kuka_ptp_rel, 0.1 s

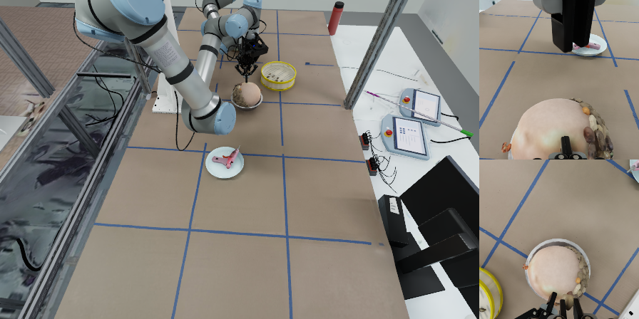R joints 35 -40 110 -120 117 122, 396 -58 257, -5 5 -100, -84 -54 1, 13. L joints -29 -123 -90 -149 -115 -3, 391 -3 146, 5 -71 -71, -100 -7 0, 0. Camera 422 -1139 995, -3 58 -82, 100 6 0

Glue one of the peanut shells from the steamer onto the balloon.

R: PTP_REL {A1 -0.19, A2 -0.31, A3 -0.20, A4 0.53, A5 -0.13, A6 0.15}
R: GRIP(0.0)
